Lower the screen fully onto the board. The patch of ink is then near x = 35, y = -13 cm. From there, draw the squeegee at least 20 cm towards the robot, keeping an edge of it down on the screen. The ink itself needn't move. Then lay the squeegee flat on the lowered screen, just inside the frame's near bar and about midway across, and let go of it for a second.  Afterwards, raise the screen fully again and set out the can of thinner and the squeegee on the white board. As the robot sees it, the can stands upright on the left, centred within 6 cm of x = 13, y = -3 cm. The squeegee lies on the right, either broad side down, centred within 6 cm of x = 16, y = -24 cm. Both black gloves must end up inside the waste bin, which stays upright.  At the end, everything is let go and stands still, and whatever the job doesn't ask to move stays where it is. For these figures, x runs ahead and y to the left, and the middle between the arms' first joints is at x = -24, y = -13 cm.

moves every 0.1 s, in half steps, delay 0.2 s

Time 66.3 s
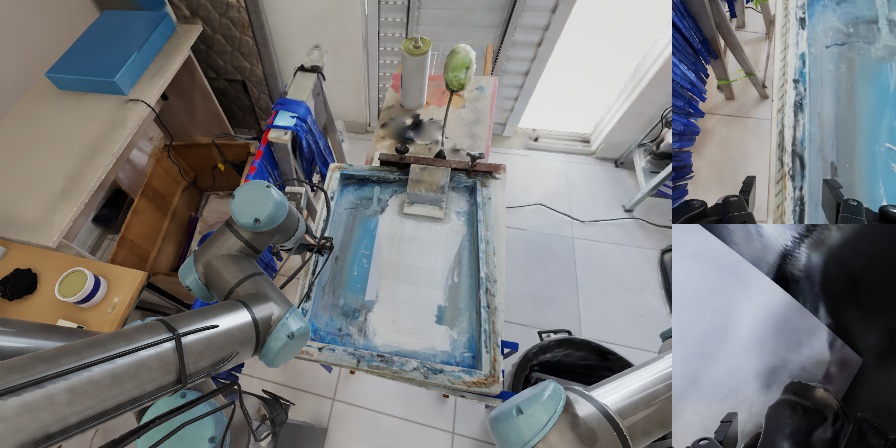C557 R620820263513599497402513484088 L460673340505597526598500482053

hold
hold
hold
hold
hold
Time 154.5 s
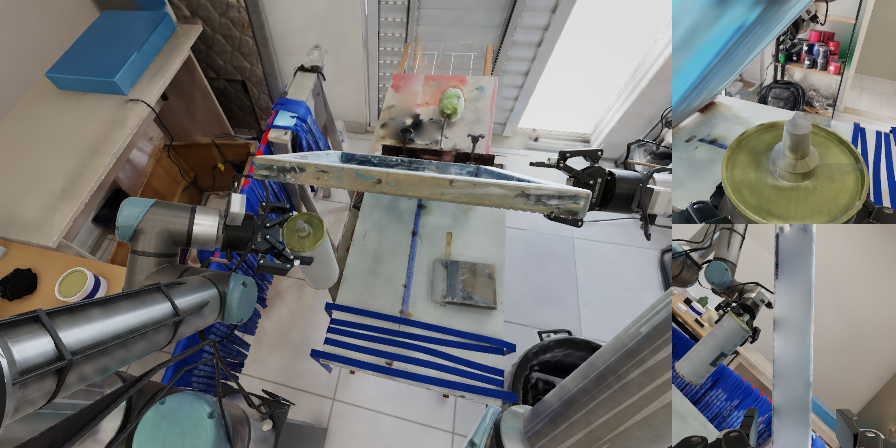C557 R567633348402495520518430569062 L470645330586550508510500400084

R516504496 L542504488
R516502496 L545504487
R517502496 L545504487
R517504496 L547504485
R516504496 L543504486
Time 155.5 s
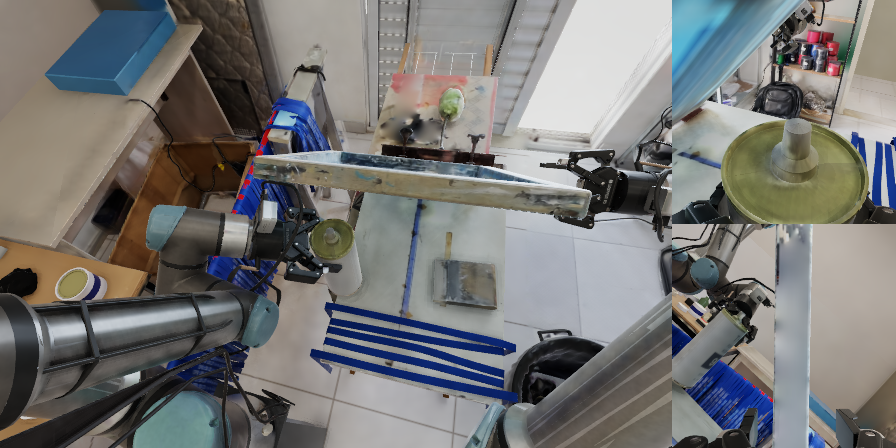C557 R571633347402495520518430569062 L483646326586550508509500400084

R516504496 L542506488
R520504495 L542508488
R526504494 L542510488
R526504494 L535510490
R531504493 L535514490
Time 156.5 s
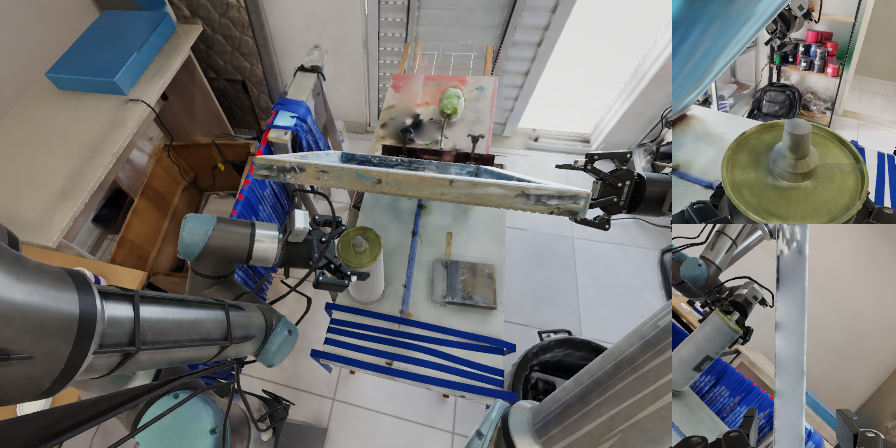C557 R578634346402495520518430569062 L495649323586550508509500400084

R504504499 L502508499
R502502499 L502504500
L500502500500500500505
hold
hold
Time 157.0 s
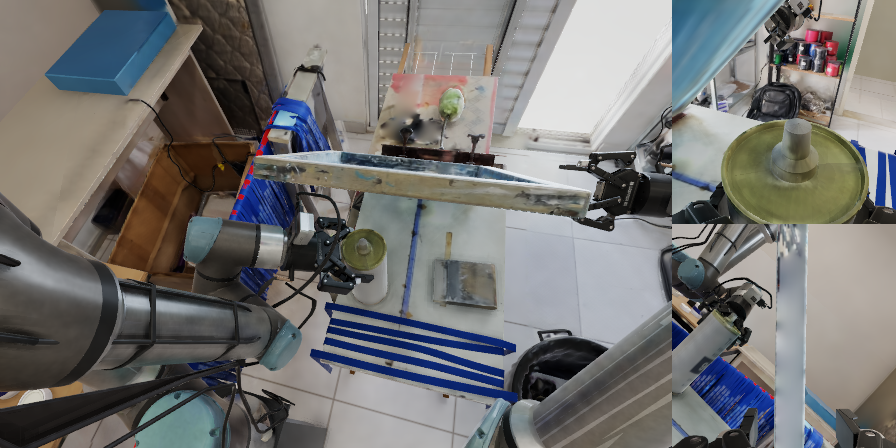C557 R579634346402495520518430569062 L496650322586550508509500400086

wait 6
L488500499
L476500498
L466498497
L466498496
L462496496
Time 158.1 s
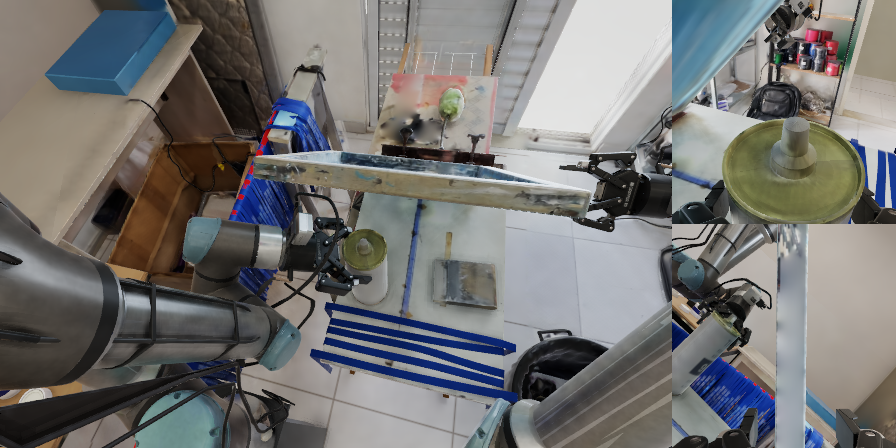C557 R579634346402495520518430569062 L495651322586550508509500400088

L460496496
L458496495
L460498496
L464496497
L466496497
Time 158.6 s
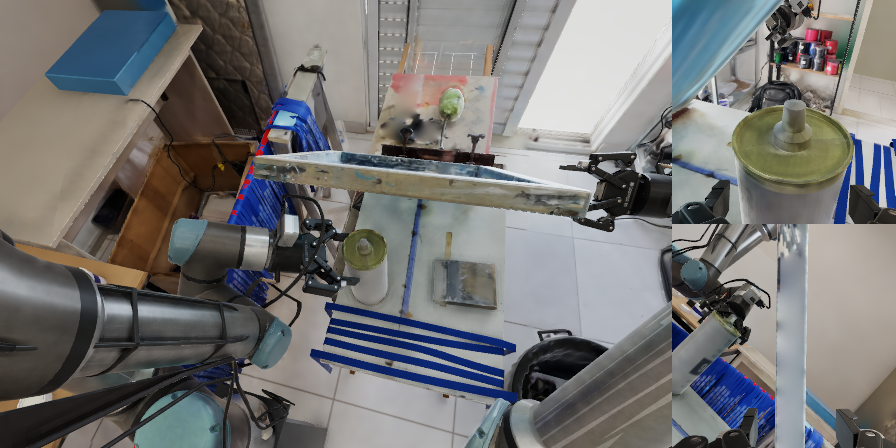C557 R579634346402495520518430569062 L489650322586550508509500400088

L469494498
L471494501
L473494501
L475494500
L479496501
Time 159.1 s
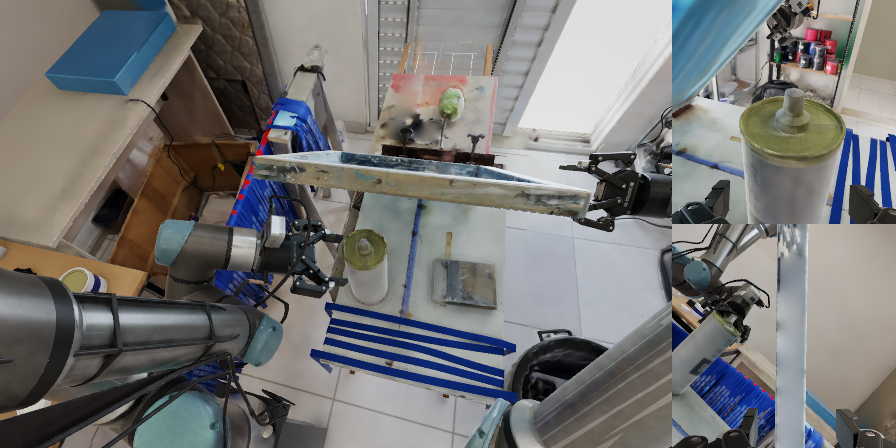C557 R579634346402495520518430569062 L484650322586550508509500400088

L483496502
L485496502
L485494502
L487494503
L487494503
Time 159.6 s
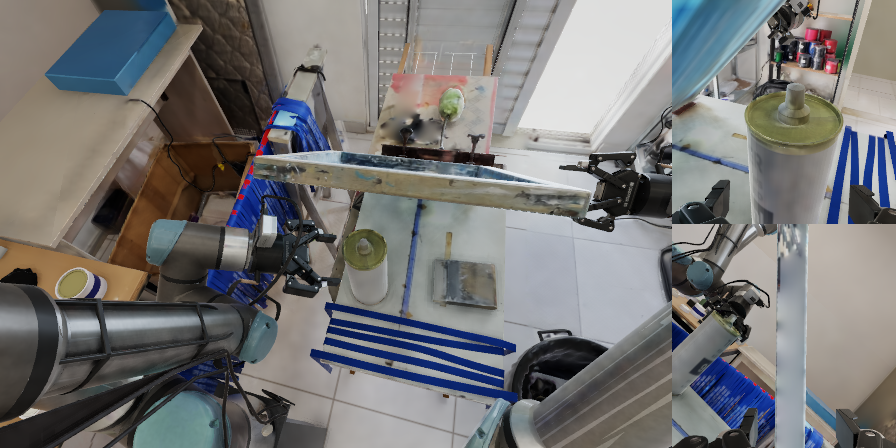C557 R579634346402495520518430569062 L481650322586550508509500400088

L489494503
L491494504
L491494504
L493494504
L493494502
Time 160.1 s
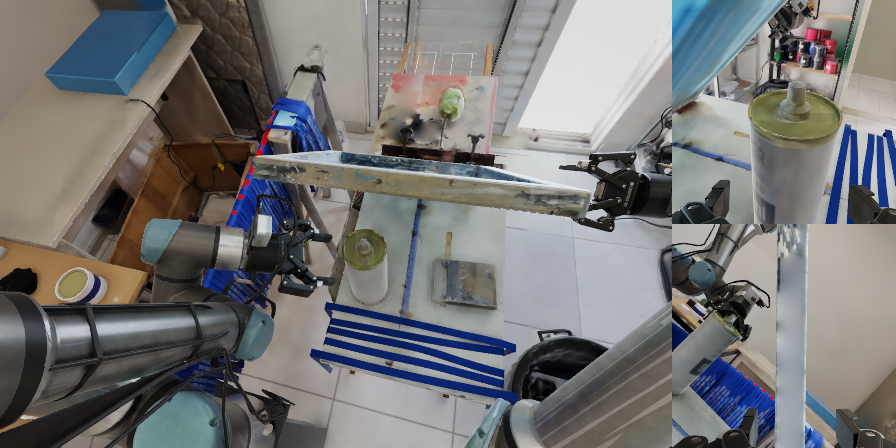C557 R579634346402495520518430569062 L479649322586550508509500400088

L493494502
L493494502
L493494502
L493494504
L493494504
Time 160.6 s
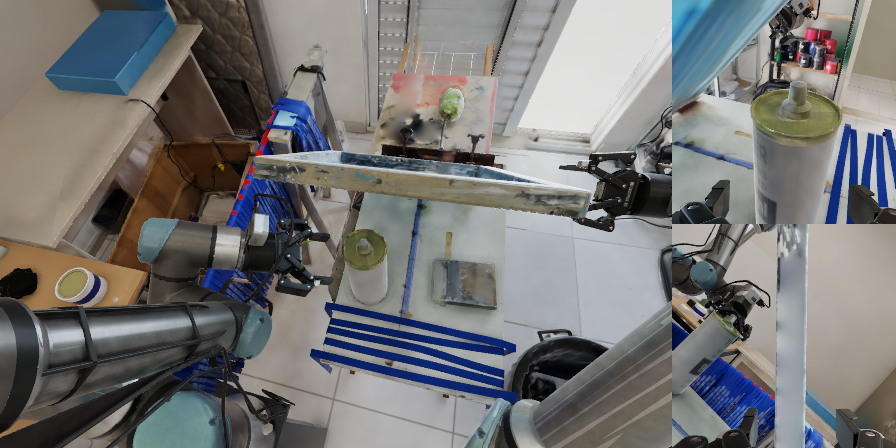C557 R579634346402495520518430569062 L478649322586550508509500400088

L493494504
L493496502
L495496503
L498496501
L498496501
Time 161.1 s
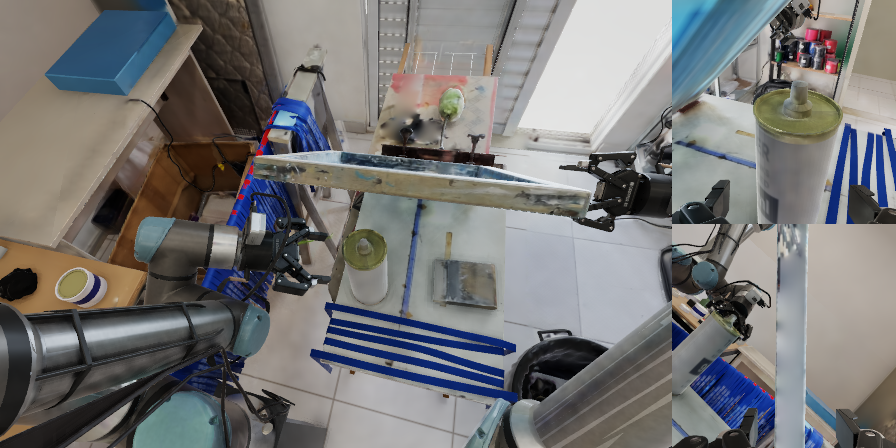C557 R579634346402495520518430569062 L477648322586550508509500400088

hold
hold
hold
hold
hold
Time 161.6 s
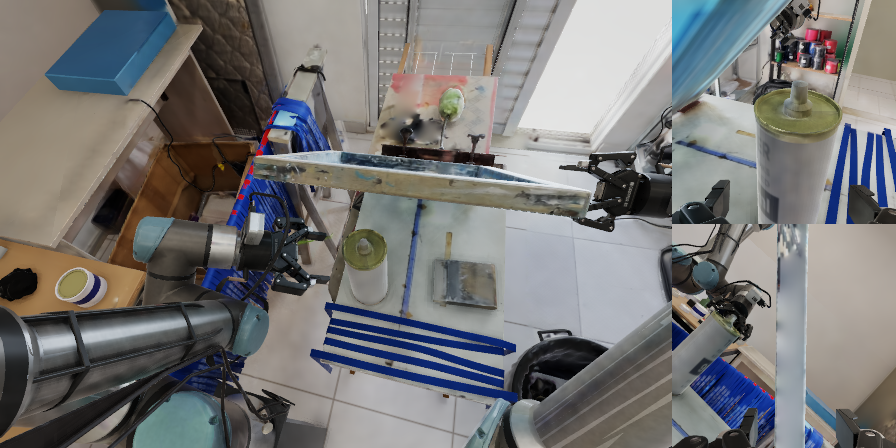C557 R579634346402495520518430569062 L476648322586550508509500400088

hold
hold
hold
hold
hold
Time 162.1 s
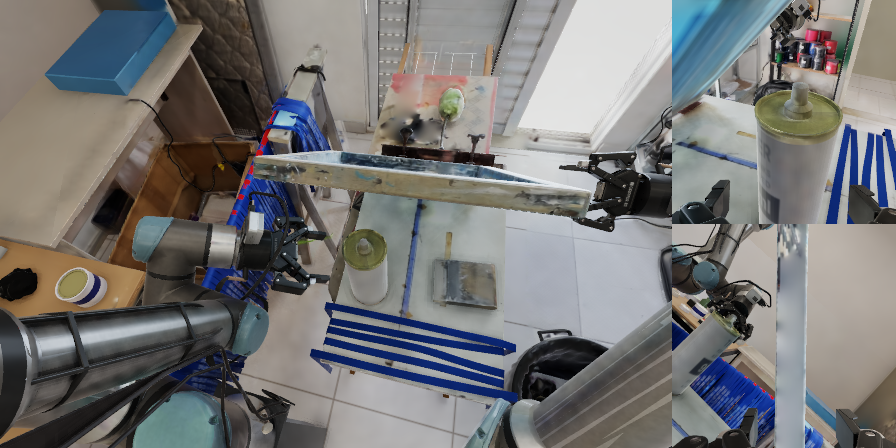C557 R579634346402495520518430569062 L476648323586550508509500400088

hold
hold
hold
hold
hold
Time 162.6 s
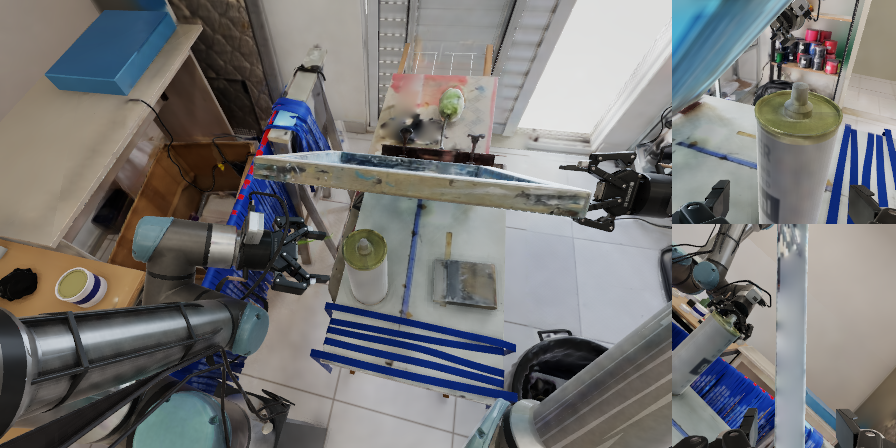C557 R579634346402495520518430569062 L476648323586550508509500400088

hold
hold
hold
hold
hold
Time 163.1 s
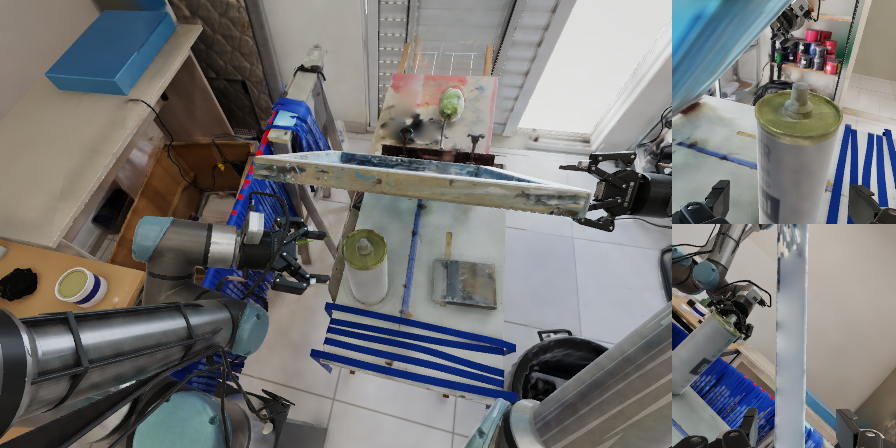C557 R579634346402495520518430569062 L476648323586550508509500400088

done
